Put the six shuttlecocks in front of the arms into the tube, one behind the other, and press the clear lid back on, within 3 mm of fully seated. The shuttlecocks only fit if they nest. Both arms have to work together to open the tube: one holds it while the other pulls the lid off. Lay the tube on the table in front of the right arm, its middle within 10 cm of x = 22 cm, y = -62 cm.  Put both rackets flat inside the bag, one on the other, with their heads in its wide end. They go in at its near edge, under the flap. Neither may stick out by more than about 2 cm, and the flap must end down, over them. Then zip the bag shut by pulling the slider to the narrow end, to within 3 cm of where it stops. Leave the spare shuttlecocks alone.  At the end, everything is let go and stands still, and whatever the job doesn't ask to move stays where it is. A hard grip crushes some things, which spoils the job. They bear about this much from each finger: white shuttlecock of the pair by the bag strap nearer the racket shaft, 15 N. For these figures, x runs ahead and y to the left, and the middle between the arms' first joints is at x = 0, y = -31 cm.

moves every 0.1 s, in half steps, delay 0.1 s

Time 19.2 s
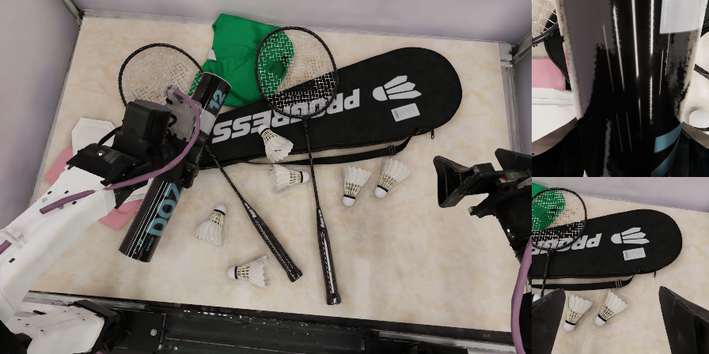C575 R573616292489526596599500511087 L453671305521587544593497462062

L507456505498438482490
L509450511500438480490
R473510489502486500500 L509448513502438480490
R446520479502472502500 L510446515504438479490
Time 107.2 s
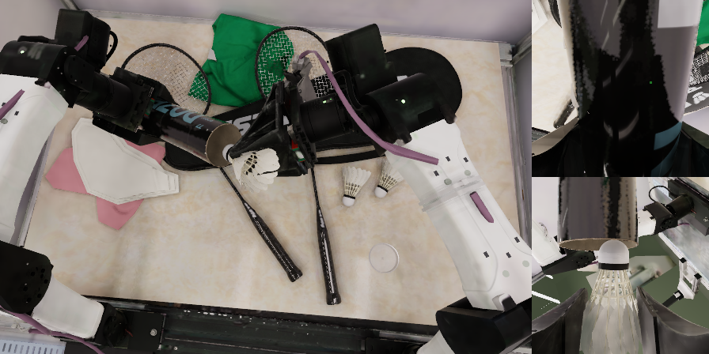C575 R488613288408538486540584463044 L450649319526595519538472588062

R476528524
R478526522
R482518520
R486514518
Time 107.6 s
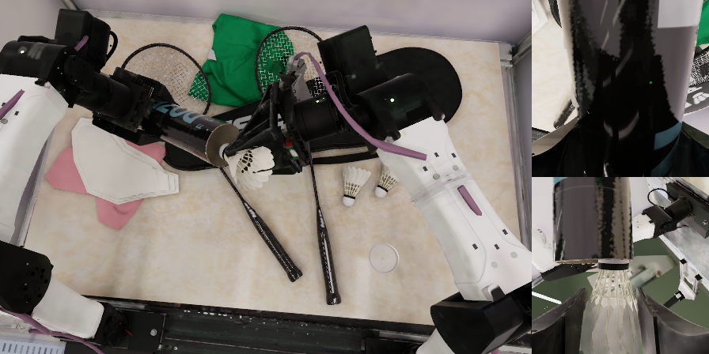C575 R486615289409538485541583462044 L449649319525595519538472588062

R487512515
R487512515
R487512515
R487512515
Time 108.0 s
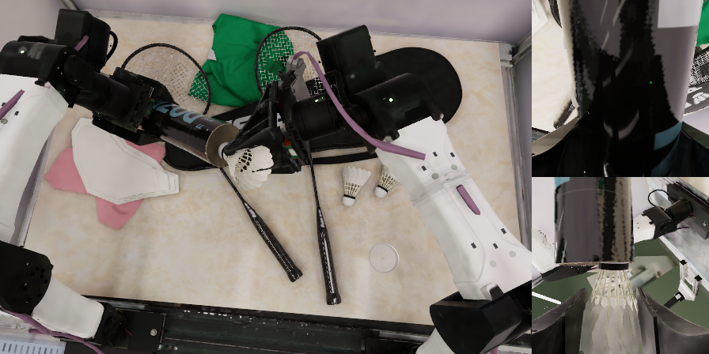C575 R486615290409538486540583462044 L449649319525595519538472588062

R489514511
R495510507
hold
hold
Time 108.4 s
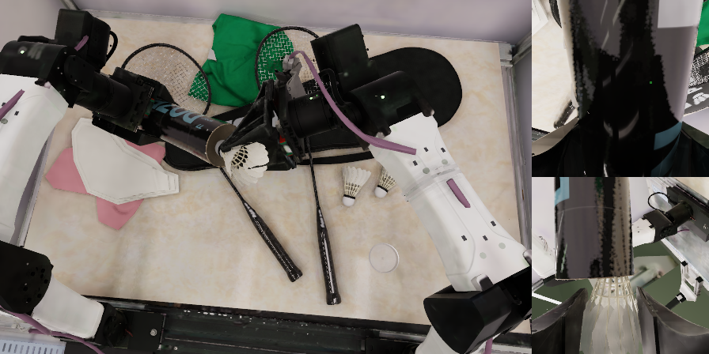C575 R484617291409538485541583461044 L449649319525595519538472588062

hold
R500500500500500500534
R500500500500500502534
R500500500500500500527
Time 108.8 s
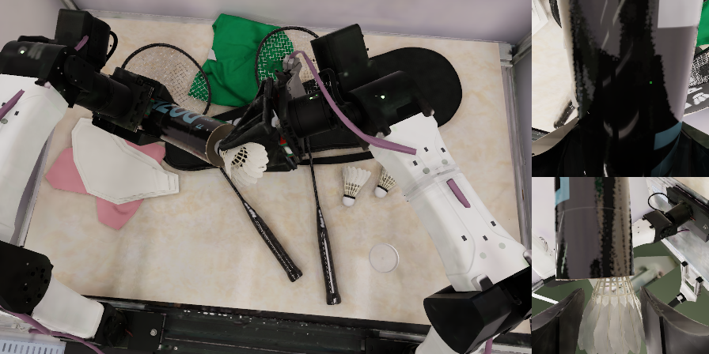C575 R484617292409538486541583461063 L449649319525595519538472588062

hold
hold
hold
hold
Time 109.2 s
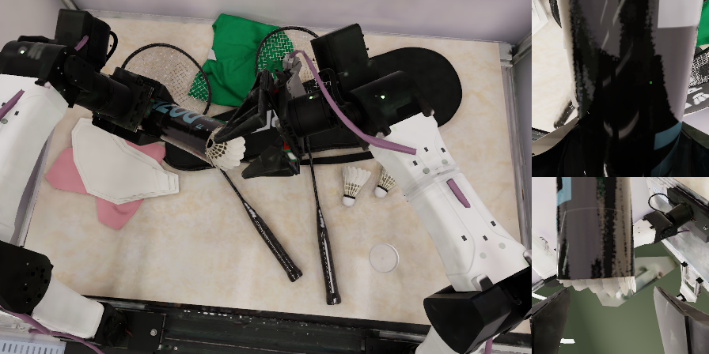C575 R484617292409538486541583461077 L449649319525595519538472588062

hold
hold
hold
hold
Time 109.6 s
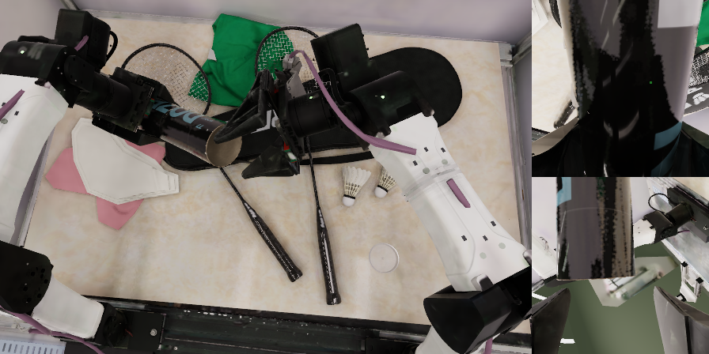C575 R484617292409538486541583461077 L449649319525595519538472588062

R529498487499500494500
R556494476501500488500
R574492472503498486500
R584508479508498477500 L506500495496494500490
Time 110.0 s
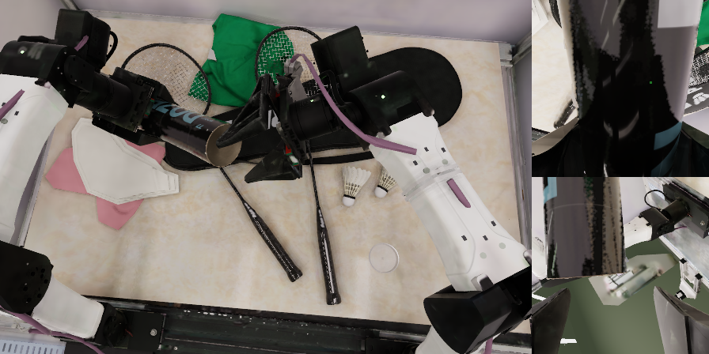C575 R486619290410541484544580459077 L449649319525595519538472588062

R587522489513498471500 L511500489490486501490
R578530492513498469500 L513500487488484503490
R576550494511496465500 L514502482486480505490
R576564498510496461500 L512500483485478508490
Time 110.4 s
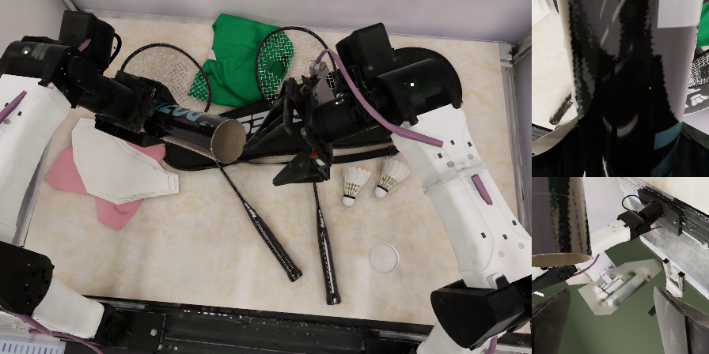C575 R496621289416552485553576462077 L451649317525595516534476591062

R573566503508496461500 L509500487487478507490
R575574507506496459500 L509500487485476510490
R579578508506496457500 L509500487485474510490
R573570507506496461500 L507502487485476510490
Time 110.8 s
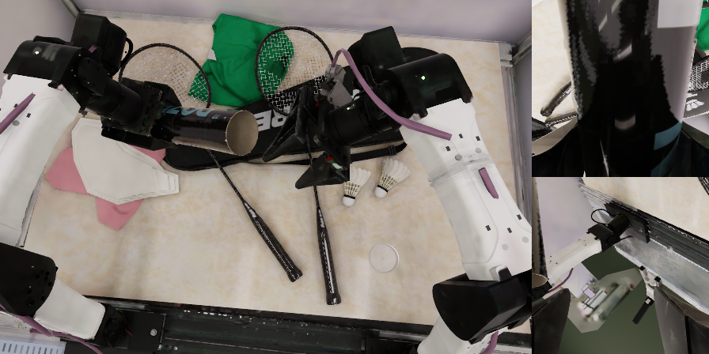C575 R505630290426566486566567465077 L454649315523597512526482595062

R577572508508496459500 L507502485485476510490
R581578506506496457500 L506502483483476512490
R577576504504496459500 L505502485485476512490
R581582504502498458500 L506502483485476512490
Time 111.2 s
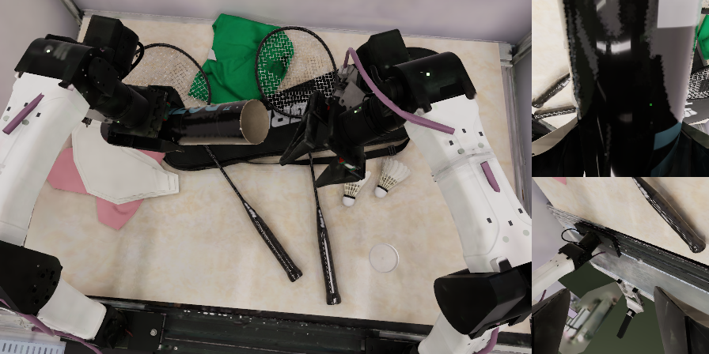C575 R513639292439578489577556469077 L456649313520598507516490598062

R585584504502498456500 L506502481483474512490
R579578504502498460500 L504502483485476512490
R581580508504498457500 L501502490489482509490
R584580514508496457500 L495502492493490509490
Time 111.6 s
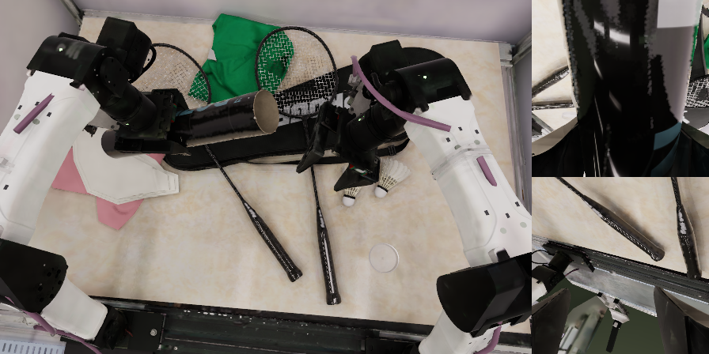C575 R522649292454588489586541469077 L459649311517599502506497600062

R580574512506496459500 L491502495495494507490
R584576514506496457500 L492500497497496506490
R582574514506498457500 L492500499499498506490
R579574510506498459500 L492500499499498506490
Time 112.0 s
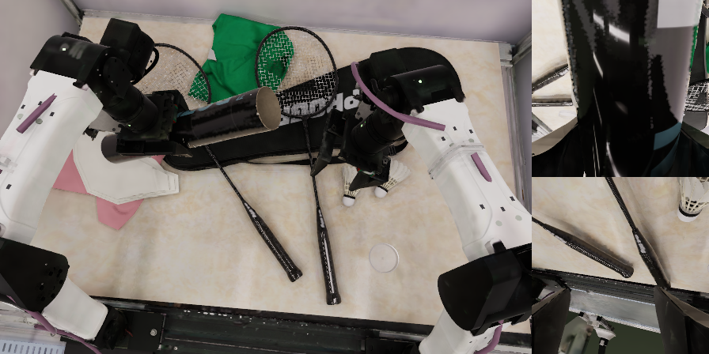C575 R530658294471595492592526472077 L459649310516599500503499600062

R563556508503498470500 L492500499499500506490
R559548508503498474500 L494502499
R553540509504498476500 L496502498
R553540505502498476500
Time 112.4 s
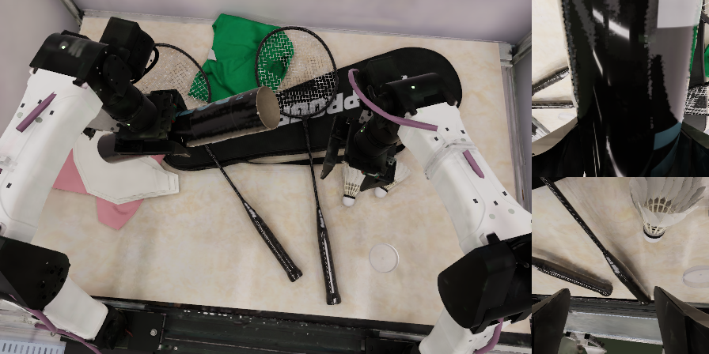C575 R536665295483598494595514473077 L458649310514599500503500600062

R548538501500498478500
R544534502500498482500
R542532500500500482500
R542528498498500484500
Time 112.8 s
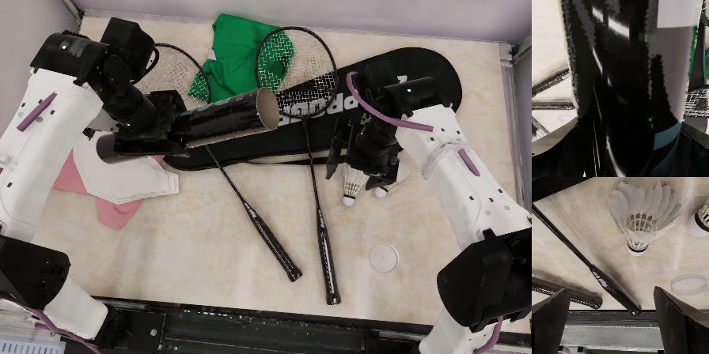C575 R540669296491599496596508474077 L458649310513599499503500600062

R542528498498500484500
R540526498498500484500
R538524496497500486500
R532520495497500488500
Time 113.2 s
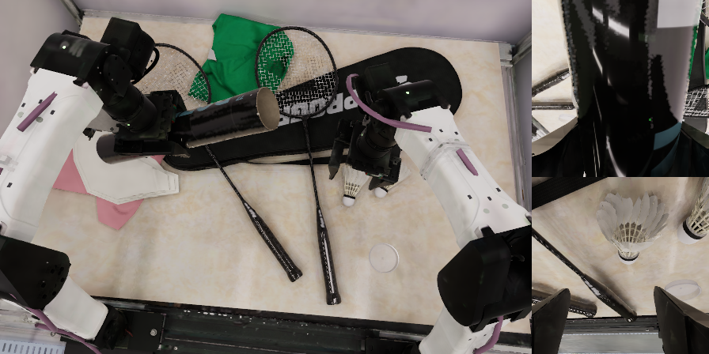C575 R542671296495600497596504473077 L458649310513599499503500600062

R527516493497500490500
R527514491495500492500
R525512491495500492500
R525510491495500494500
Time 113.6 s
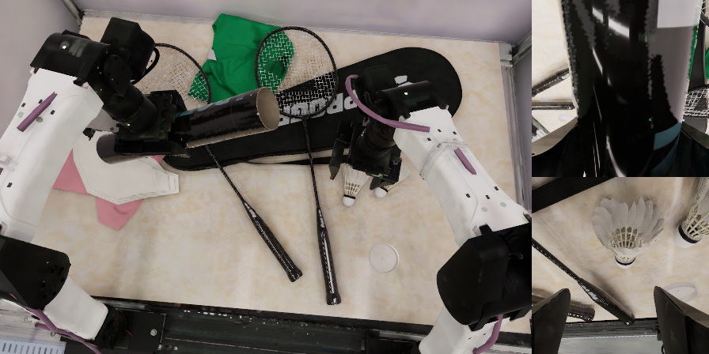C575 R543672297497600497596502474077 L458649310513599499503500600062

R521510492495500494500
R515508492
R508504497
R502500498
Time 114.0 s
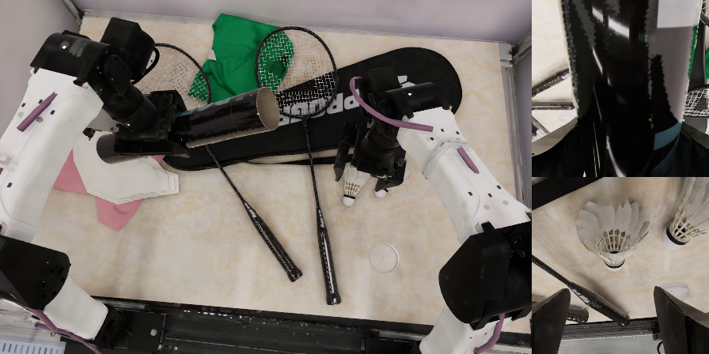C575 R546673296499600496596500473077 L458649310513599499503500600062

hold
hold
hold
R498526500500502500484
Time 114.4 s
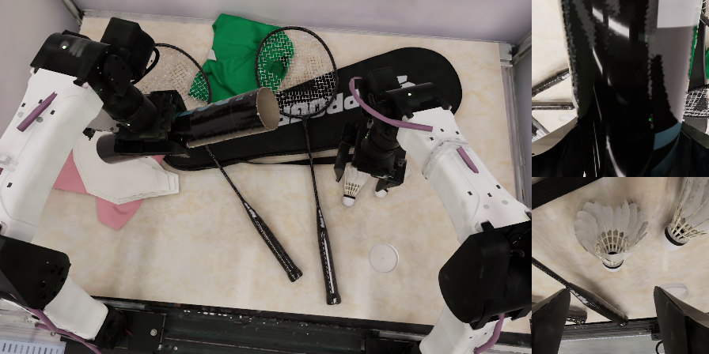C575 R546673296500600495596499474077 L458649310513599499503500600062

R498546504500502500484
R498562504500504500488
R497562510
R495550515506504501500
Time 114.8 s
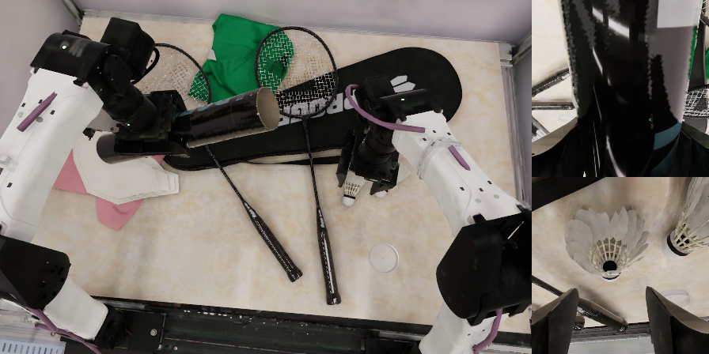C575 R546679294500600492596498474062 L458649310513599499503500600062

R496536517508504501500
R496528517508504501500
R497524514506504501500
R497522512504504502500
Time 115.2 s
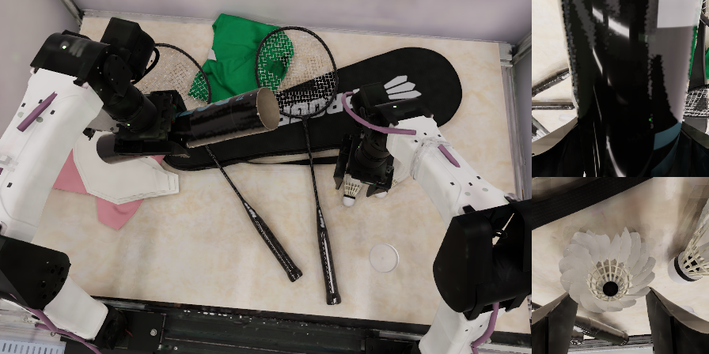C575 R546685295500600493596498474062 L458649310513599499503500600062

R497522510
R497522508
R499520506
R499514506
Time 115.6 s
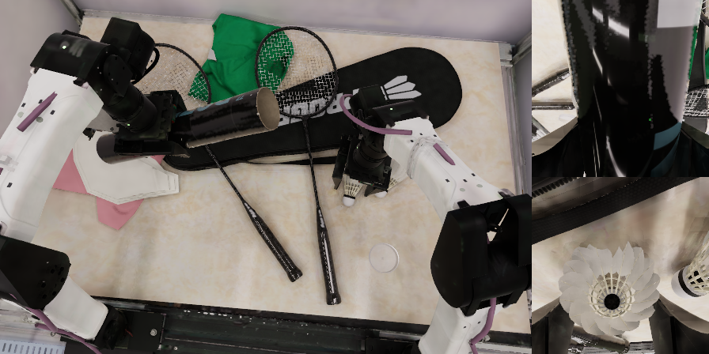C575 R546688296500600494596498474062 L458649310513599499503500600062

R499508506
R497504506
R497502506
R498502504
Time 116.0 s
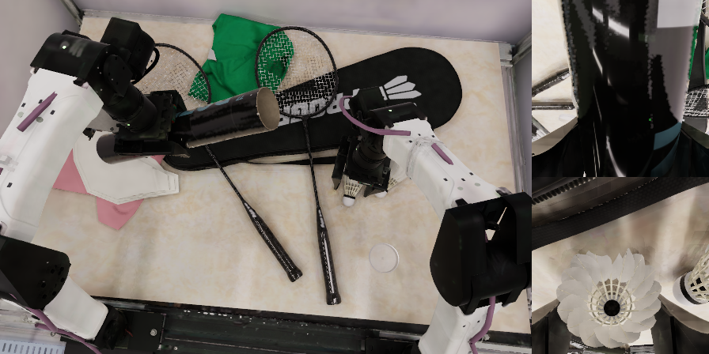C575 R546689296500600494596498474062 L458649310513599499503500600062

R498502504
R498502504
hold
hold
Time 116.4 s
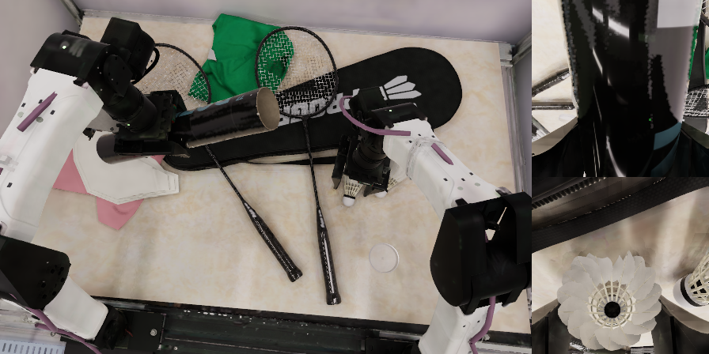C575 R546690296500600495596499473062 L458649310513599499503500600062

R498500500500502500495
R498500500500502500495
R498500500500500500492
R498500500500500500492
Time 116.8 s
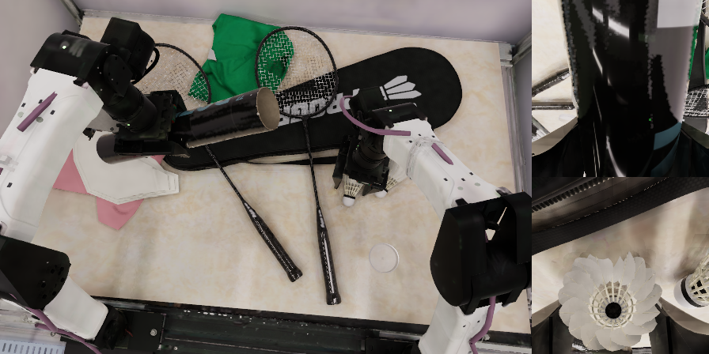C575 R546690296500600495596499472057 L458649310513599499503500600062

R498498500500500500492
R498500498500500500492
R500498498500500500492
R500500500500500500495
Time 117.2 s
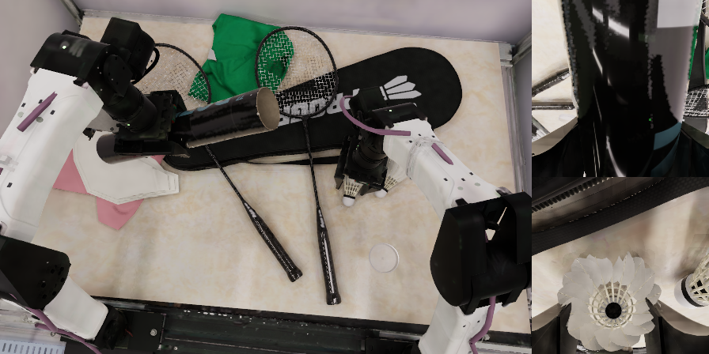C575 R546690297500600495596499472049 L458649310513599499503500600062

R500500500500498500495
R500498500500500500506
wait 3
R498452500
R498406502502500502500
R489364509512510503500
